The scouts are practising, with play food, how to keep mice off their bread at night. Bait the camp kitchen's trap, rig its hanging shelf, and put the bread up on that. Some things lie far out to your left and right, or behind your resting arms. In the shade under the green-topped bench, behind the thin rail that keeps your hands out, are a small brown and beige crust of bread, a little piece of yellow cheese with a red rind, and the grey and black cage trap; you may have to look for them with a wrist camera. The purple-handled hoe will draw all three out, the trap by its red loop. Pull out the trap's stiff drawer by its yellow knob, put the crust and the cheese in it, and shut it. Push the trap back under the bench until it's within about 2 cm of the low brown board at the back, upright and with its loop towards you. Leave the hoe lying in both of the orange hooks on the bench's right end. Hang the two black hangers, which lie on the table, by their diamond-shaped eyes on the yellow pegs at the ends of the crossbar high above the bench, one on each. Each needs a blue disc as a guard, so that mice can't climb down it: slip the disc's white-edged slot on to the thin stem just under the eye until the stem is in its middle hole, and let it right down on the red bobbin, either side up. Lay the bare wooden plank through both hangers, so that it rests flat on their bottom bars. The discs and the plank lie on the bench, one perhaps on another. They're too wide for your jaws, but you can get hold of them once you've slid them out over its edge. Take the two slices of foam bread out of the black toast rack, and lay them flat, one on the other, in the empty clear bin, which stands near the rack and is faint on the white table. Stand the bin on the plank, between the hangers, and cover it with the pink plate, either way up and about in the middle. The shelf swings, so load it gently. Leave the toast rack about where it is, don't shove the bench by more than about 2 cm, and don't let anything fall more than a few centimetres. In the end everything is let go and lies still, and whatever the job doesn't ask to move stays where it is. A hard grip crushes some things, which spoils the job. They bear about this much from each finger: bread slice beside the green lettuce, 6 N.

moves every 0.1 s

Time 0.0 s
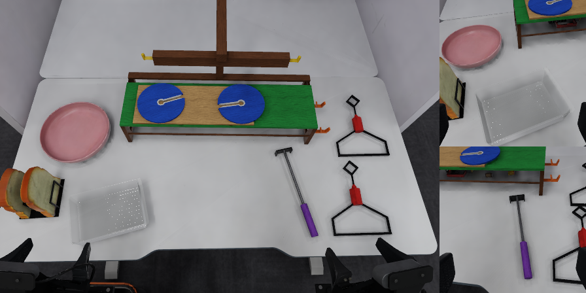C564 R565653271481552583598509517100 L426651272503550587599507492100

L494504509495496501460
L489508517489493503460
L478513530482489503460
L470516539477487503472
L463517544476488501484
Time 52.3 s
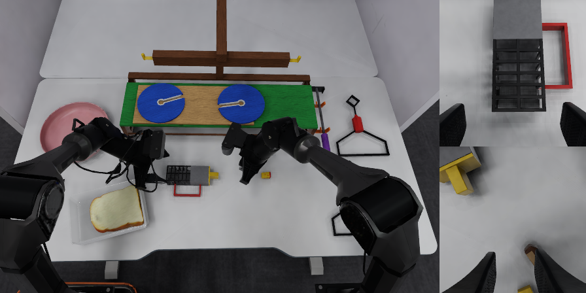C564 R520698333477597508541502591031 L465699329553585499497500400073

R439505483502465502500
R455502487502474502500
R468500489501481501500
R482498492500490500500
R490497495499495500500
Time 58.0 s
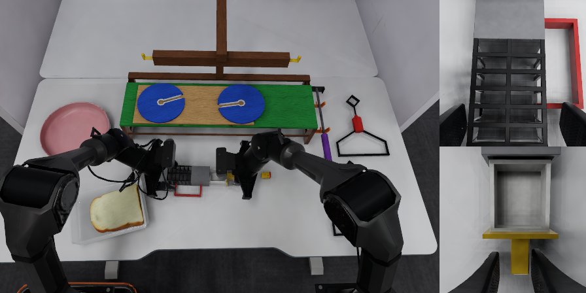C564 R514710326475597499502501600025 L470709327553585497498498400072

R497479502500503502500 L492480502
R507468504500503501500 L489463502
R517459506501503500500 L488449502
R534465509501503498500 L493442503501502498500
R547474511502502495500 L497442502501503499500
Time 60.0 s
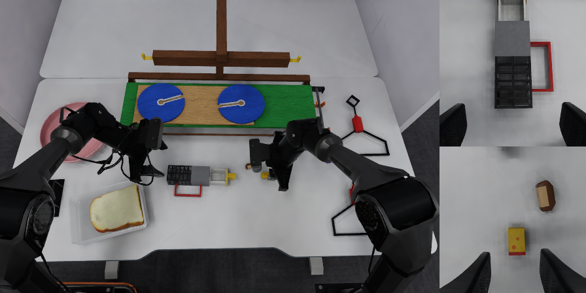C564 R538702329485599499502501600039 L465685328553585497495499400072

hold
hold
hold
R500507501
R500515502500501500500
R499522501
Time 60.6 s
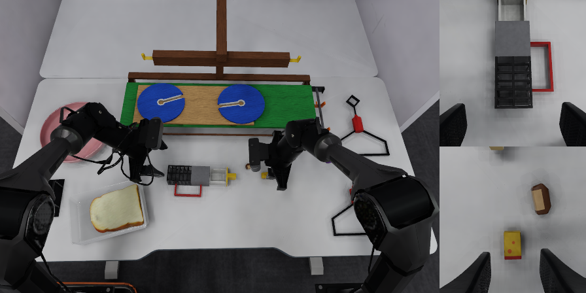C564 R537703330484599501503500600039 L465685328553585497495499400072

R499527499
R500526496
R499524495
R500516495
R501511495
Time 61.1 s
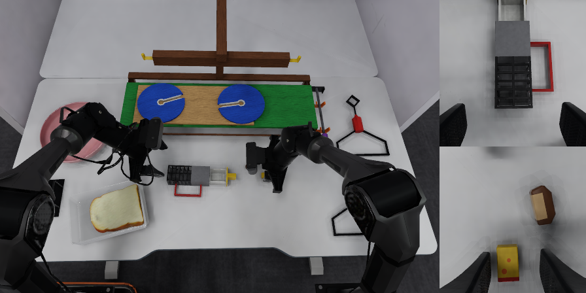C564 R536710331484599501505500600039 L465685328553585497495499400072

R502507494498499499469
R502506494498499499469
R502505494498499499482
R502505494498499499494
R502505494498499499494
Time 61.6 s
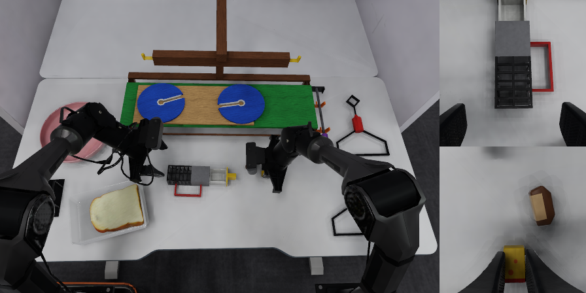C564 R536711331484599501505500600016 L465685328553585497495499400072

R502505494498499499494
R502494494
R502484494
R493473494498511499490
R485463495498522499490
R475466498499534498490
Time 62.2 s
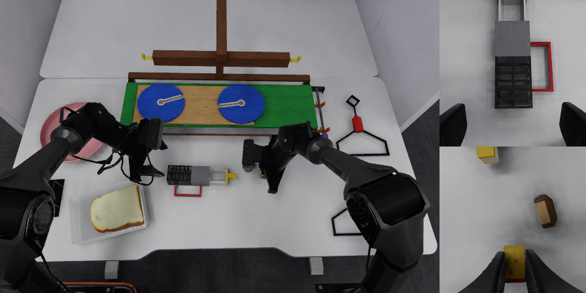C564 R533705329484599500518503598016 L465685328553585497495499400072

R471473500499541498490
R469481499499545498490
R470483499500547499490
R470484499500547499490
R470486499501547499490
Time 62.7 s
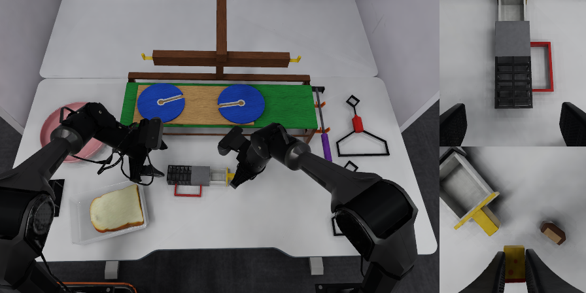C564 R519699327489599506571503570015 L465685328553585497495499400072

R470490499501547499490
R470493499501547499490
R470498500502547499490
R470501502504546500490
R476504504504538500490
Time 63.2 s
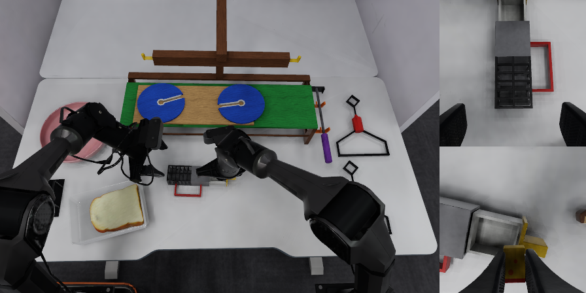C564 R505699326496599513599502515015 L465685328553585497495499400072

R482505506504531500490
R492501507503518500490
R498498506503510499490
R501495506502503499490
R502494506
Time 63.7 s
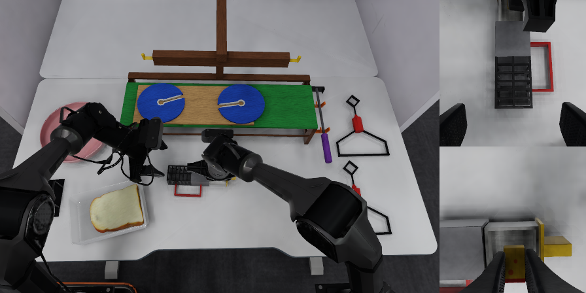C564 R501702327499599515600502494015 L465685328553585497495499400072

R502494505
R502494505
R502495504
R502497503
R501498501
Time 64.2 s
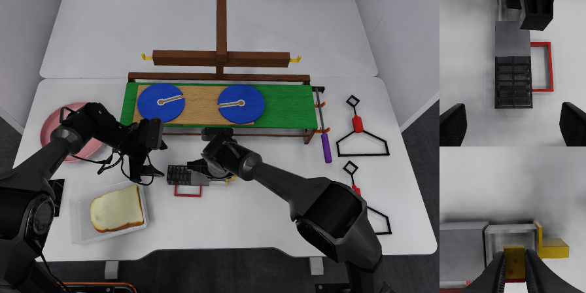C564 R502701328500599516600501494015 L465685328553585497495499400072

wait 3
R501505501
R503511501
R503510501
R503509500
R502513501
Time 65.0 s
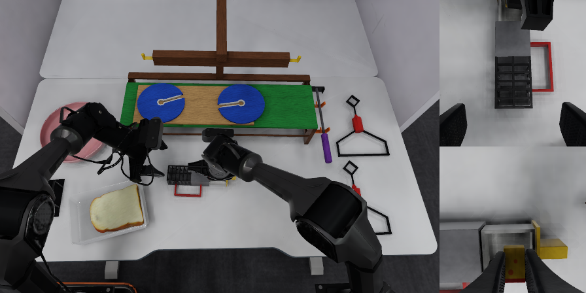C564 R502701327500599516600501494015 L465685328553585497495499400072

R502518501
R502517501
R502513501
R502508501500501500514
R502506501500501500507
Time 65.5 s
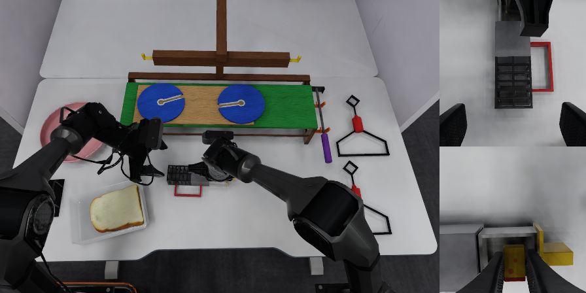C564 R502704328500599516600500494021 L465685328553585497495499400072

R502506501
R502506501
R502506500
R502504500
R501502500
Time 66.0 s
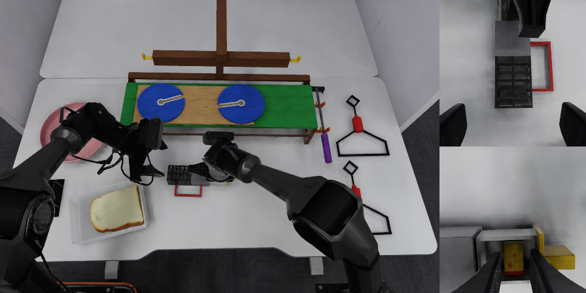C564 R503706328500599516600501494022 L465685328553585497495499400072

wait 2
R501492500
R501483500
R511475503500497500500
R520467507501495501500
R539473512502489501500
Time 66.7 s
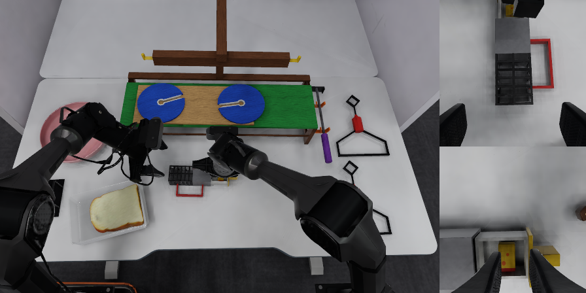C564 R507700330500599517600501497022 L465685328553585497495499400072

R553485513502485500500
R553497512502484500522
R543501514503485501522
R522504511503490502511
R507507508502494502500
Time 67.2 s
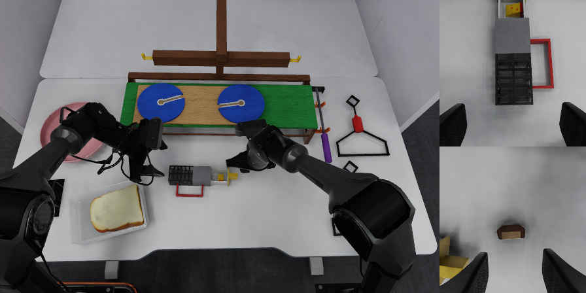C564 R526701333499598518599499513043 L466685328553585497495499400072

R498504504502497503500
R495502501
R496500500
R497499500
R497499499
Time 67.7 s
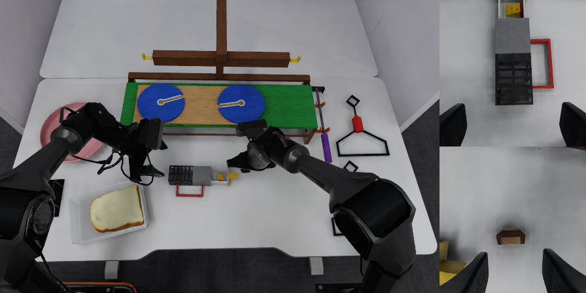C564 R526702334497598519599500515043 L466684328553585497495499400072

R497499499
R497499500
R498498500
R498498500
R499498501
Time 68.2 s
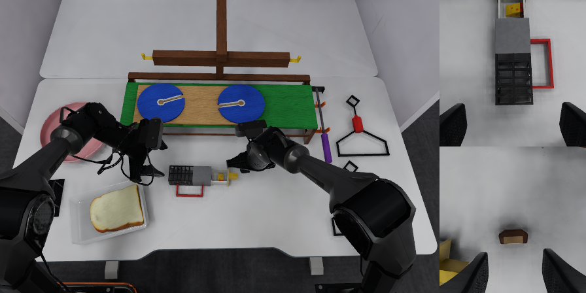C564 R526702334496598519599501515043 L466684328553585497495499400072

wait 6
R499507502
R498514504
R498521505
R499526505
R501525504
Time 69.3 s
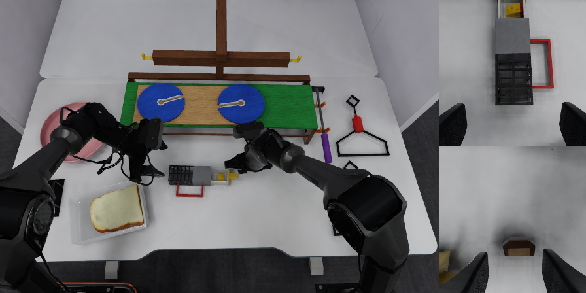C564 R524707336495598520599502516043 L466684328553585497495499400072

R502523504
R503516503
R503511501
R504507500499500498476
R504505500499500498476
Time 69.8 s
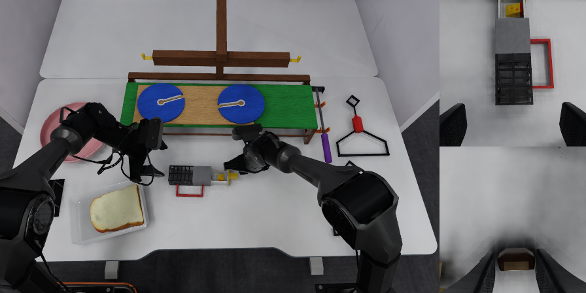C564 R524711337495598520599502516032 L466684328553585497495499400072

R504505500499500498488
R504505499499501498492
R503505499499501499492
R503504499499501499492
R503494498
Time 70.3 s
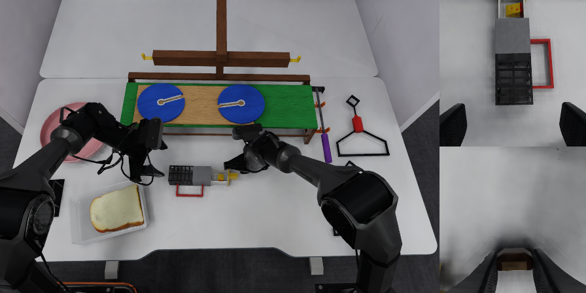C564 R524711337495598520599502516028 L466684328553585497495499400072

R503483498
R495470496498489498490
R486458495499478497490
R474459494499465498490
R467467490498458498490
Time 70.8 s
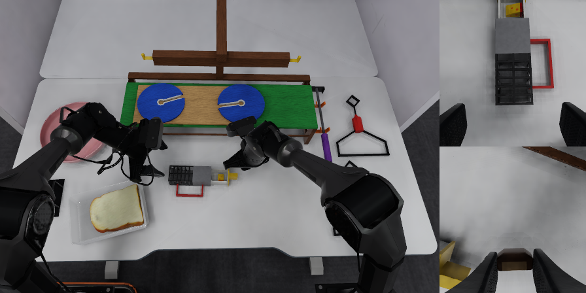C564 R522702337496599516592497538028 L466684328553585497495499400072

R464477485497454498490
R463483483497453498490
R463490481497452498490
R463493481496452498490
R462498480496453498490
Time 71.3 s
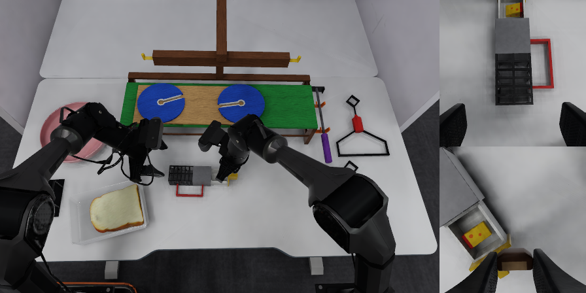C564 R509698333492599508551498586028 L466684328553585497495499400072

R461501480496454499490
R467503482497462499490
R472502484498469500490
R482499489499482501490
R489496492499490501490
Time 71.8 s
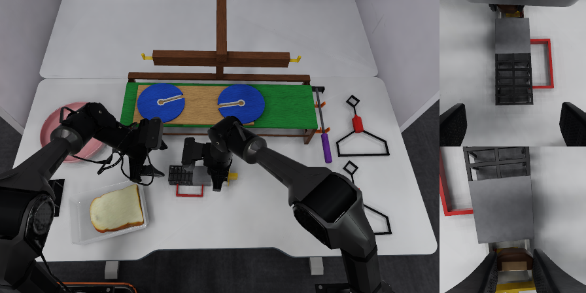C564 R500701329492600501510500600028 L466684328553585497495499400072

R493494494499496502490
R494493494
R494494494
R494494495
R495494495
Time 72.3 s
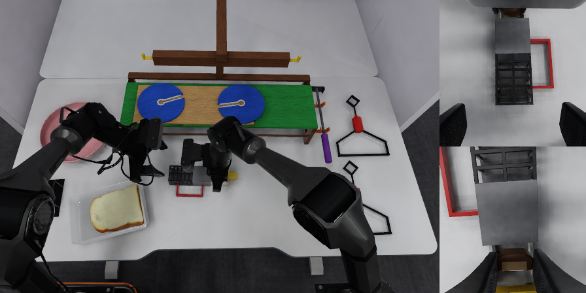C564 R499701328492600500508501600028 L466684328553585497495499400072

R496494497
R497495499
R498496500
R499497501
hold
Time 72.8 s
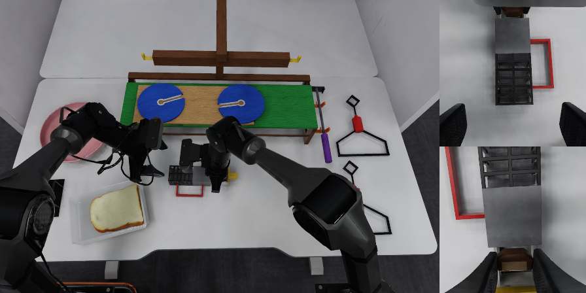C564 R498700327491600500507501600028 L466684328553585497495499400072

hold
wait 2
R504505500500499500490 L501509500
R507510500500497499490 L501518500
R507510500 L502532500500499500500
R505508500 L503545499
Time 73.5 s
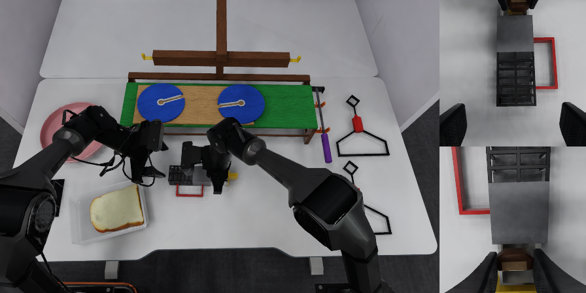C564 R499701326492600499504502600028 L466689329554584498497500400072

R503512502 L502543498499498500500
R503517502 L502535498
R503516502 L501522498
R503514502 L501513498
R503511502500501500514 L501509498
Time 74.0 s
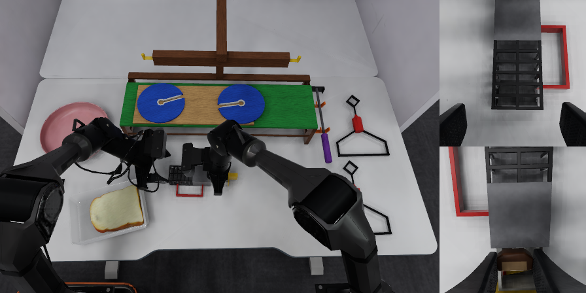C564 R499702326491600500504501600029 L466697329554584499499500400072

R503510502500501500506 L501508497
R504510501 L500508497
R504509501 L500508497
R503507501 L500506497
R502505501 L500504498
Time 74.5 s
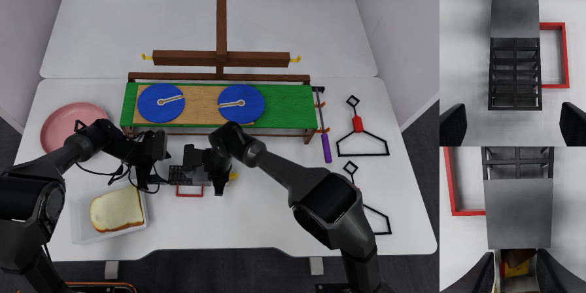C564 R499704327491600500504501600034 L466699328554584498498499400072

R501503501 L500502499
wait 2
R500492500
R500485500
R508478500499500502500
R515470501499500505500
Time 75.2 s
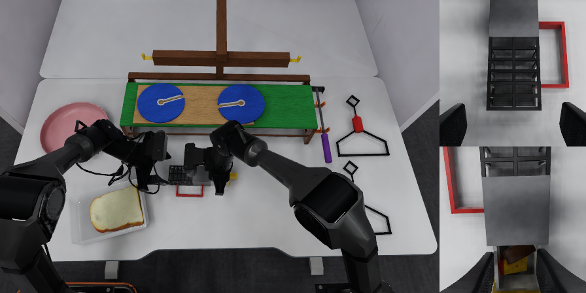C564 R500702327490599499505501600034 L466699328554584498498499400072

R527478501500500509500
R536491500500500511500
R532501499500500510494
R523502502502500509494
R510498502502500506500
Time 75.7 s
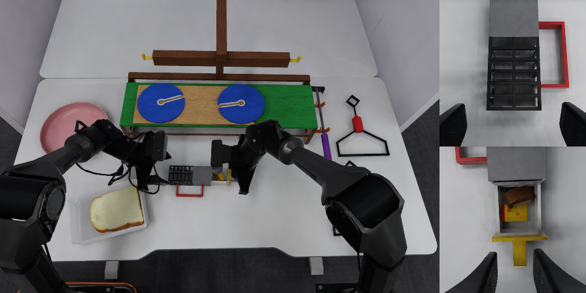C564 R513701326479598498505504600028 L466699328554584498498499400072

R503495502502499504500
R499493502502499502500
R498493501
R499494501
R499495500
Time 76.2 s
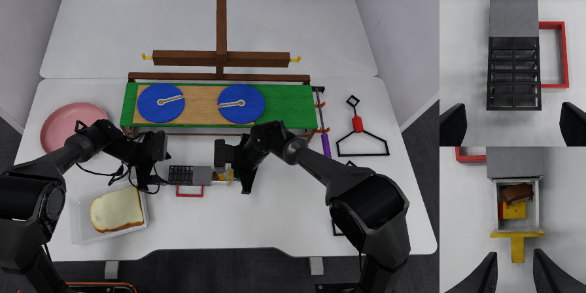C564 R513700326476597499505502600028 L466699328554584498498499400072

R499496500
R499497500
hold
hold
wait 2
R500509500 L504505500
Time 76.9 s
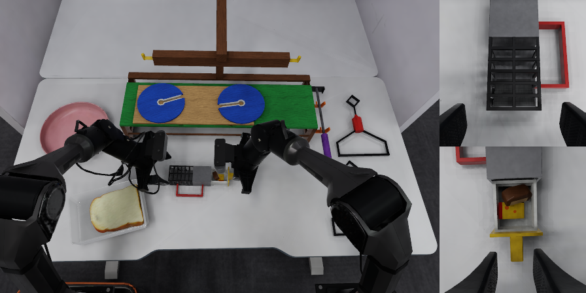C564 R513699327476597499505502600028 L466699328554584498498499400072

R500518501 L508511500
R500524501 L512518500
R500528500 L513521500
R501521499 L512519500
R501513499 L510515500
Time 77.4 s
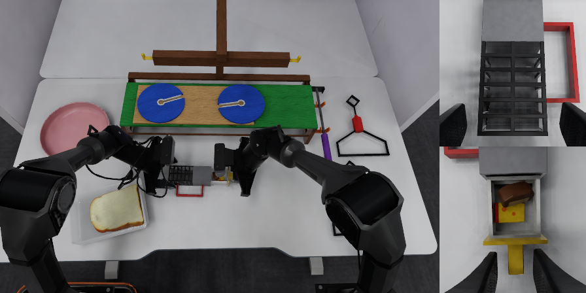C564 R513706327476597500504501600028 L471706328554584498498499400072

R501507500 L506509500
R501506500 L503504500
R501506500 L501501501501501500460
R501504500 L501500500501501500460
R501503500 L501500500501501500473
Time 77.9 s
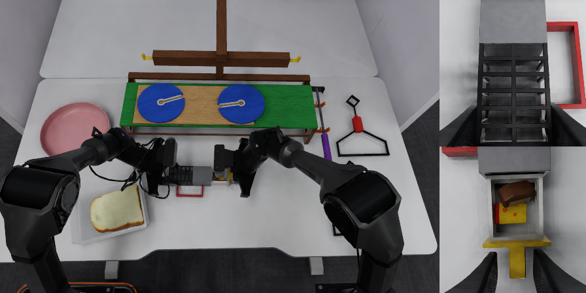C564 R513707327476597500504501600028 L472708328554584498498499400048

L501500500500501500484
L501500500500500500484
L501500500500500500484
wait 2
R493500500
R487499500
R480498500
R476497500
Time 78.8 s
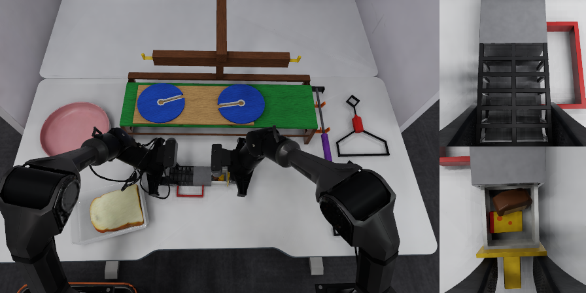C564 R510708328476597500505501600028 L472708327554584498497500400048

R475497499
R475496499
R476496499
R476496498
R477496498500500500500
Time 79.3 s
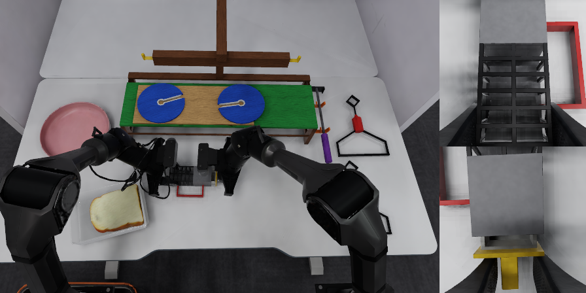C564 R502708328476597500505501600028 L472708327554584498497500400048

R478496498
R484496497
R490496498
R490496498
R490496497
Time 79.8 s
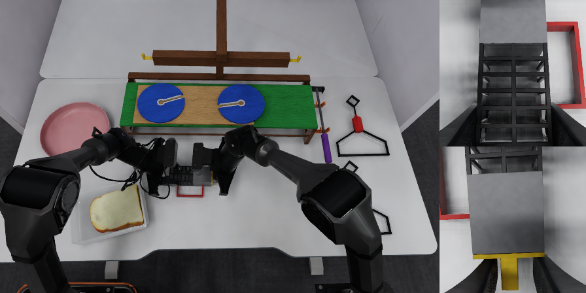C564 R500708328477597499506503600028 L472708328554584498497500400048

R490495497
R490495498
R491495498
R491496498
R492496498
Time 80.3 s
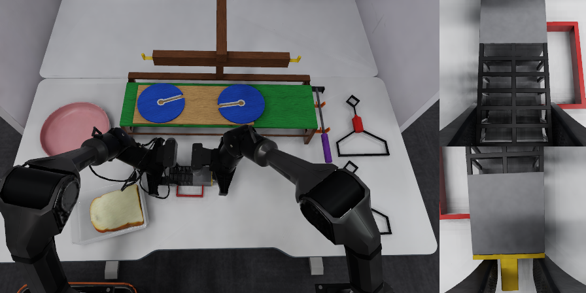C564 R500708328478598499505502600028 L472708328554584498497500400048

R492496498
R492496498
R500496499
R508497499500500500500 L500500500
R514481500500501500500 L500500500500500500525
R520466501500503500500 L500500500500500500525
R542463505499516499500 L495492500500500500518
R564468508497529498500 L488483501
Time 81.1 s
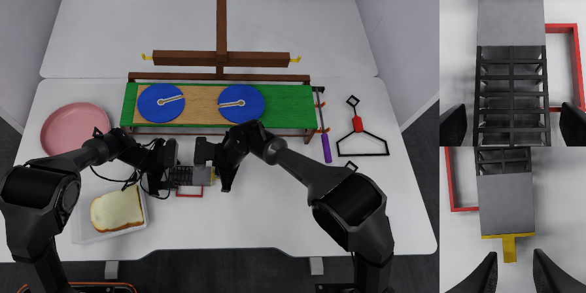C564 R504698329475597502513501599028 L472708327554584498497499400071

R583480513496540497500 L480472503507499509500
R590487515497545497500 L474463505514499517500
R592489515498547497514 L472464509524498524500
R591489517501548498514 L473470511529498528500
R590488517502548499507 L476475515535498523475
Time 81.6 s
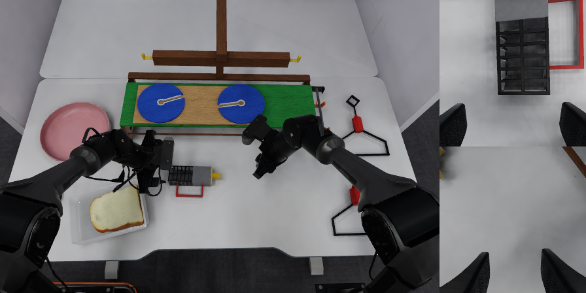C564 R532692333481598510564504577041 L464697329534593516495519402072

R590489516503548499500 L477475520540498517475
R590490514503547499500 L478476519543498509487
R590491512504547499500 L479476516545499504500
R585493510504544499500 L477473512545503501500
R579496508504540500500 L476468508545506500500
